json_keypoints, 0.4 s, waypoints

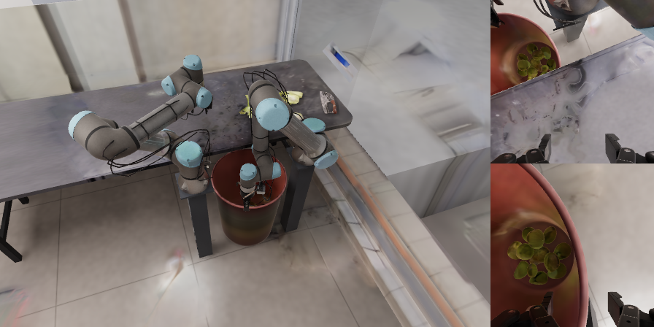R -88 54 -178, 7 -2 -100, -92 37 -7, 64. L 252 198 228, 17 -5 -98, 38 93 2, 64. Camera -995 399 1251, 62 -23 -75, -32 -95 2
{"right": {"points": [-96.2, 56.8, -58.1, -49.1, 38.4, -174.8, -126.7, 69.8, -180.9]}, "left": {"points": [232.4, 203.5, 346.3, 268.1, 236.2, 228.8, 236.7, 158.8, 227.4]}}

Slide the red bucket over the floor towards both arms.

{"right": {"points": [-95.9, 56.4, -103.2, -55.8, 40.1, -220.3, -119.4, 66.4, -225.4]}, "left": {"points": [232.8, 203.8, 346.3, 268.5, 236.6, 228.8, 237.0, 158.9, 227.5]}}
